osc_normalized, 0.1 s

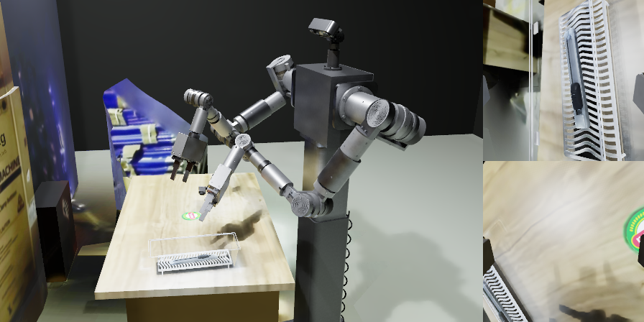R 578 -68 178, 42 18 -89, -65 -63 -44, 79. L 561 188 145, 64 45 -62, -16 -71 -68, 79. Camera 942 1617 867, -32 -88 -34, -94 34 0

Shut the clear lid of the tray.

done
